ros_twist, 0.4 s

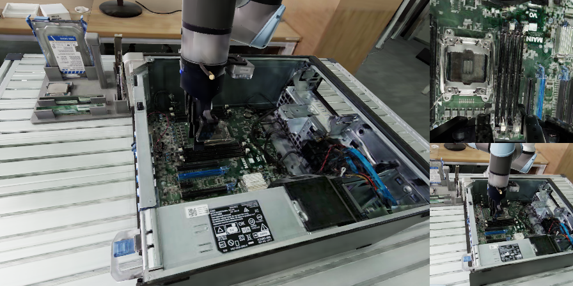R 385 -105 65, 16 -1 -99, 99 5 15, 34. Camera 692 -204 410, -62 28 -73, 26 95 15

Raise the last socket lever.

twist: {linear: {x: 0.002, y: 0.001, z: -0.003}, angular: {x: 0.00, y: -0.03, z: -0.05}}
gripper: {position: 0.034}
